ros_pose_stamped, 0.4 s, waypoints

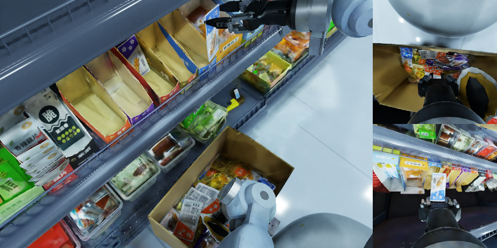R 598 -150 734, 87 34 -35, -34 94 6, 58. L 346 49 300, 26 -7 -96, -20 97 -13, 31. Camera 228 291 1179, 38 -37 -85, -69 -72 0
right_pose: {position: {x: 0.5980, y: -0.1498, z: 0.7337}, orientation: {x: -0.124, y: 0.812, z: 0.123, w: 0.558}}
right_gripper: {position: 0.0584}
left_pose: {position: {x: 0.3455, y: 0.0489, z: 0.3000}, orientation: {x: -0.107, y: 0.985, z: -0.051, w: 0.129}}
left_gripper: {position: 0.0313}

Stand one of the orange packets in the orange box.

right_gripper: {position: 0.0524}
left_pose: {position: {x: 0.3513, y: 0.0461, z: 0.2588}, orientation: {x: -0.127, y: 0.982, z: -0.040, w: 0.134}}
left_gripper: {position: 0.0722}
